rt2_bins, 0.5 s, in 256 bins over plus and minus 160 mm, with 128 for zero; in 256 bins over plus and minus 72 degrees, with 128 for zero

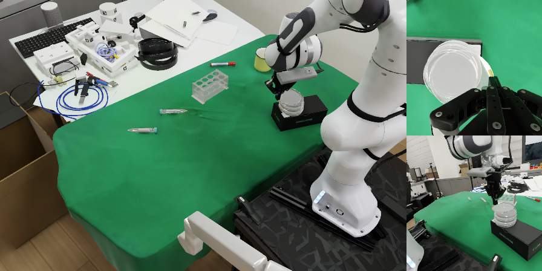R 404 -159 151, -1 0 -100, 37 93 0, 3. Camera -213 736 1053, 52 -43 -74, -63 -78 1

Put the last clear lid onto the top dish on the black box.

0 128 128 127 128 128 128 247
